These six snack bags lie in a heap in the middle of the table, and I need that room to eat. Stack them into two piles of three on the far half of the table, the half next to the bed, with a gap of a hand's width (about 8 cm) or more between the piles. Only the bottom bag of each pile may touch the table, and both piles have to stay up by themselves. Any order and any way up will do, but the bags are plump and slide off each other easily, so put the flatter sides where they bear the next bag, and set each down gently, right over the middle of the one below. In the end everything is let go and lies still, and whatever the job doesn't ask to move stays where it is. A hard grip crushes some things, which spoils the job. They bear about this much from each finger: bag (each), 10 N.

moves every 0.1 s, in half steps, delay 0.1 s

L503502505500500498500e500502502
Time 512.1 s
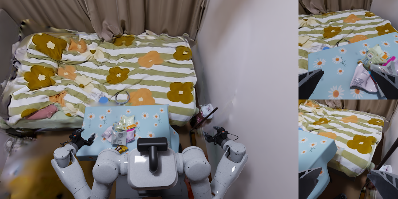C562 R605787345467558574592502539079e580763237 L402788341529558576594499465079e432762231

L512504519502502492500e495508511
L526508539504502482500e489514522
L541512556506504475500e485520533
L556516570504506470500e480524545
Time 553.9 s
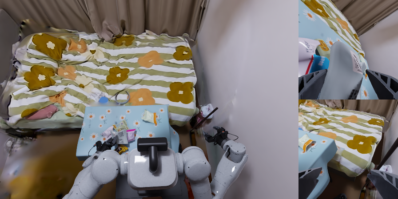C562 R605787345467558574592502539079e580763237 L441819342544531584564423495062e409742231

hold
L500486500
L500474500
L502468500
L502472500
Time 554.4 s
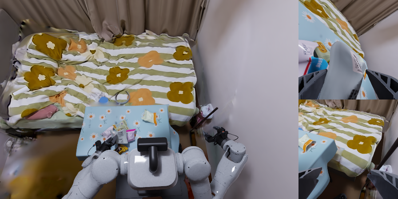C562 R605787345467558574592502539079e580763237 L441815342544531584563423496062e408739230

L500472500
L500470500
L500468500
L502468500
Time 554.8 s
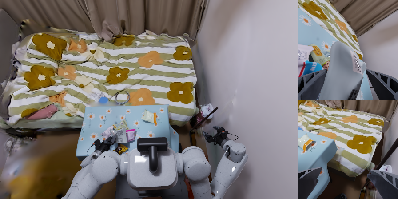C562 R605787345467558574592502539079e580763237 L441809342544531584563423496062e408735228

L502468500
L502470500
L500470500
L500470500e516492481
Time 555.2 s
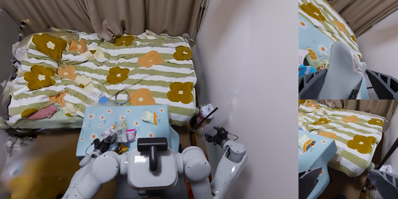C562 R605787345467558574592502539079e580763237 L441804342544531584563423495062e408732226

L500468500e521496478
L500468502
L500468502
L500468500
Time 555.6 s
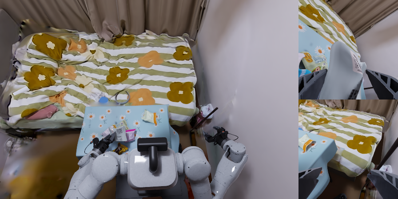C562 R605787345467558574592502539079e580763237 L441798342544531584563423495062e411731223

L500474500e527504479
L500476500e536510477
L497468503
L499464504
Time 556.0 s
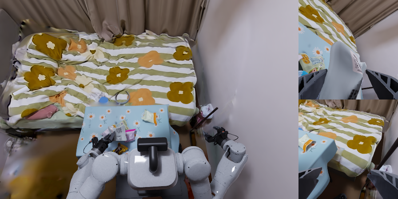C562 R605787345467558574592502539079e580763237 L441793342544531584563423496062e415730220

L500468502
L502468500e537512481
L502468500e546518477
L497470505
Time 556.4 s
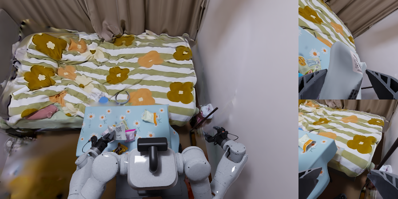C562 R605787345467558574592502539079e580763237 L441787342544532584563422496062e419730217

L499484504
L500494500e509506498
hold
hold
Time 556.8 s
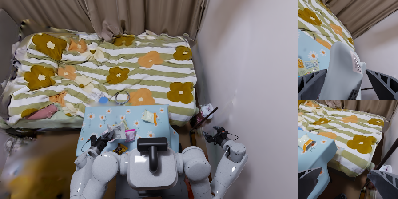C562 R605787345467558574592502539079e580763237 L441785342544532584563423496062e422731216

hold
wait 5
L502502502e500504502
L505506507499500494500e499512506
L510512512499498487500e498524510
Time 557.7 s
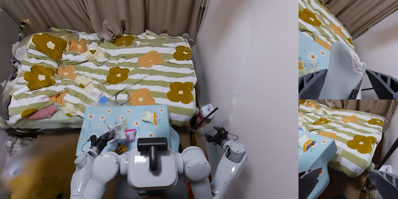C562 R605787345467558574592502539079e580763237 L441785343545530584562422495062e422733216

L514518519498498483500e497534516
L525522526496498479500e495544521
L534526532497500475500e496552528
L545528536496502471500e496560536
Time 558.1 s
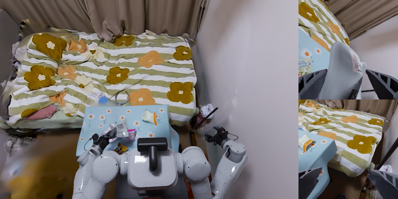C562 R605787345467558574592502539079e580763237 L446789348548525584551414497062e422741221

L554530544495504468500e495566544
L567530549495508466500e494570554
L579528552495512466500e492570564
L591528553493516468500e492568572
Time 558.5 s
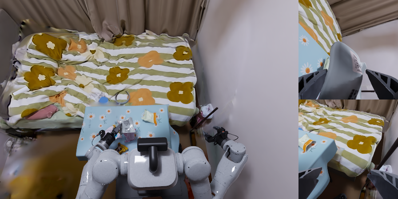C562 R605787345467558574592502539079e580763237 L459794357557516581529404499062e421754231

L601524551490520469500e493564580
L608520550490524471500e493560590
L613518545489528473500e491554598
L614518541488530479500e491546605
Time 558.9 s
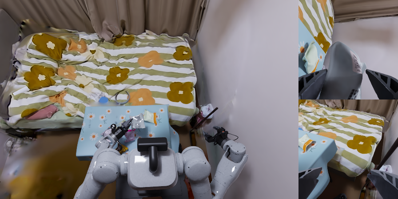C562 R605787345467558574592502539079e580763237 L480798367571508570508400503062e419766248

L611518535489534485500e490536610
L604516529490534490500e489526614
L594520527489534495500e489514614
L582524520487534501500e489504614
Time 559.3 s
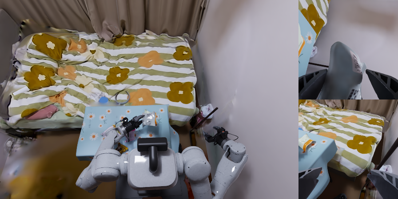C562 R605787345467558574592502539079e580763237 L501801373586506550501401510062e417771269

L563528520488532508500e488492612
L545532520489530512500e489484608
L528534522491528514500e490476602
L511534527492524519500e490468594
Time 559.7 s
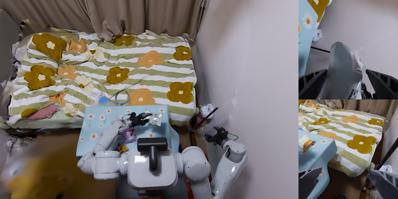C562 R605787345467558574592502539079e580763237 L512806376594514530509402517062e416769290

L493534531491520521500e489462586
L478530534493516523500e489458577
L465528537495512523500e489456567
L459522538497508522500e489456559
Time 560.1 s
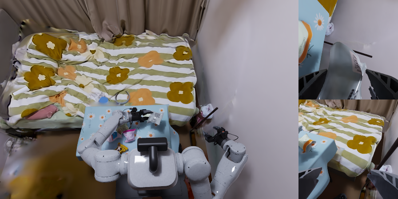C562 R605787345467558574592502539079e580763237 L509812383594529517525405520062e414762306

L455520539497506522500e491456551
L453516537496504520500e493460541
L453510535499502516500e493466533
L459508528499500512500e492472525
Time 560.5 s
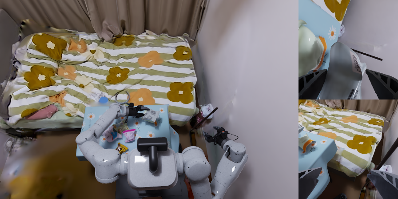C562 R605787345467558574592502539079e580763237 L501814390590541514538410520062e413754315

L469504522498500510500e494478517
L479504512499500506500e498488510
L489502506e497494503
L494504501
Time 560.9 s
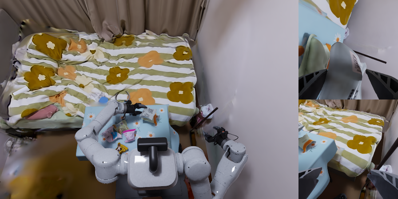C562 R605787345467558574592502539079e580763237 L497814392589544513541411520061e412751318

L496504501
L496504501
L496504499
L496504499
L498502500
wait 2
L498512502500500502500
L498522502
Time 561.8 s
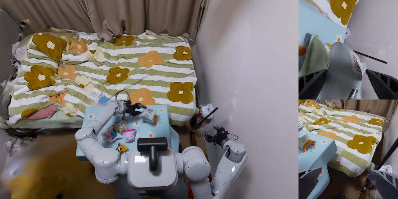C562 R605787345467558574592502539079e580763237 L496815393588545514542411521061e412751318

L500526500499500504500
L500522498
L500520498e507492514
L500520498500502502500e506488518
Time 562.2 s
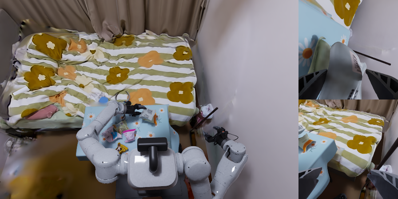C562 R605787345467558574592502539079e580763237 L496820393588546514543412521061e414752319

L500520500
L502514502499502504500
L500514500
L500510500
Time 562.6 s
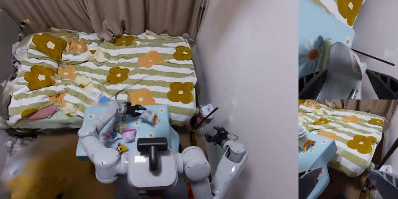C562 R605787345467558574592502539079e580763237 L496823393587548513545413521061e415751321

L502508500
L502508498e502490511
L503510497e501488513
L500512498
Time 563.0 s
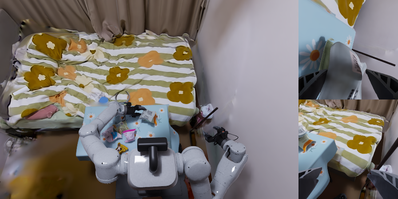C562 R605787345467558574592502539079e580763237 L495825393587548512545413521061e416750322

L502508500
L502508500500500502500
L502508500
L502508498
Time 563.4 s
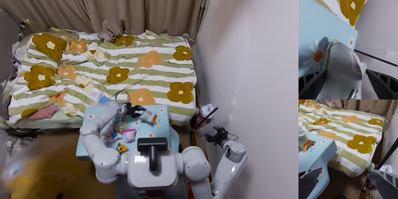C562 R605787345467558574592502539079e580763237 L495827393586549512546414521061e417750324

L502508498
L500512498e508490512
L502512498e507490514
L500510500
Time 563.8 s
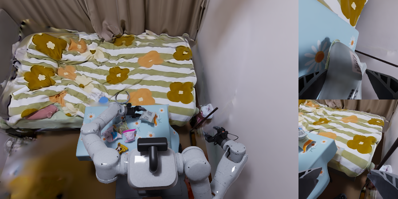C562 R605787345467558574592502539079e580763237 L496828393587548512545413521061e418750324

L500506500
L500504498
L500504498
L500504498
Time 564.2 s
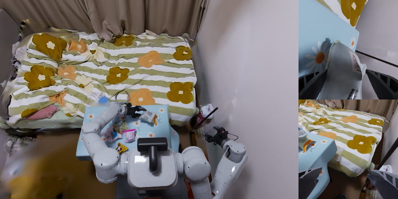C562 R605787345467558574592502539079e580763237 L496828393587548513545413521061e418749325

L500504498
L501504496
L500502498
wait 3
L500502498500502502514
L500502498500502502511
L500498500500500500505
L499494504
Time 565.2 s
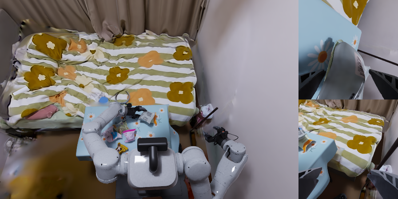C562 R605787345467558574592502539079e580763237 L496830392586550511547414521072e419749325

L499496504
L501496504
L502496502
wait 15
L500500500500500500507
L500500500500500500507
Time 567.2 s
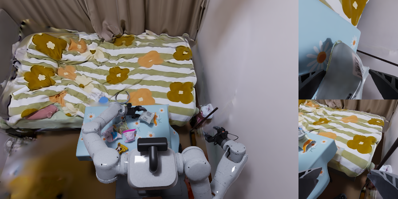C562 R605787345467558574592502539079e580763237 L496829393586550512547414521074e418749325

hold
hold
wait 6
L490494498
L480486498
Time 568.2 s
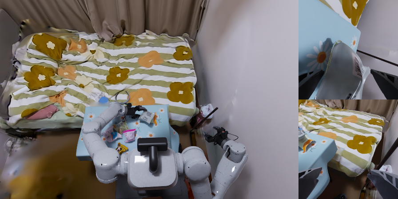C562 R605787345467558574592502539079e580763237 L495829393586550512547414521078e417748325

L476482499
L478480497
L487488495
L493484496
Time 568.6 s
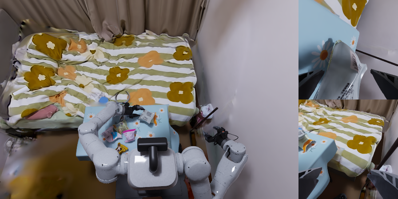C562 R605787345467558574592502539079e580763237 L490825392586550512547414521078e414746324

L497476497e485474505
L494470501e483470504
L493474496
L493474494
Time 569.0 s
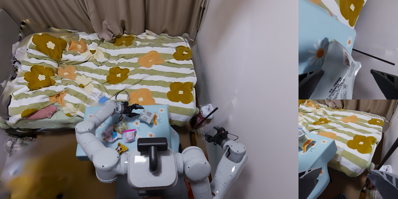C562 R605787345467558574592502539079e580763237 L489820392586550512546414521078e411742324

L493472496
L494476499
L498476500
L500472498
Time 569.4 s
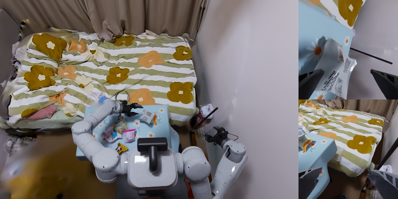C562 R605787345467558574592502539079e580763237 L488815392586550512547414521078e407739323

L500468498e487472503
L500468498e489470504
L500472498
L498474498
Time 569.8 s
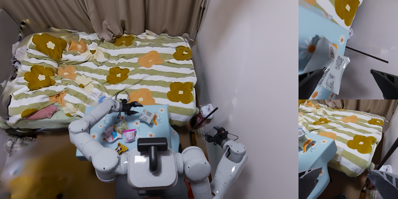C562 R605787345467558574592502539079e580763237 L488809392586549512546414521078e405734323

L500472498
L500482498
L500482498
L500476498
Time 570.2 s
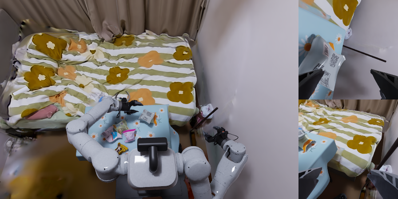C562 R605787345467558574592502539079e580763237 L488805392586550512547414521078e403732322

L500470500
L502468500
L500470500e492474500
L500468500e493474503
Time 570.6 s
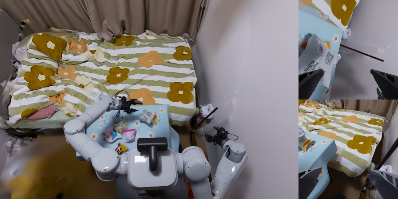C562 R605787345467558574592502539079e580763237 L488798392586549512546414521078e402729321

L498472498
L500484498
L500496498
hold
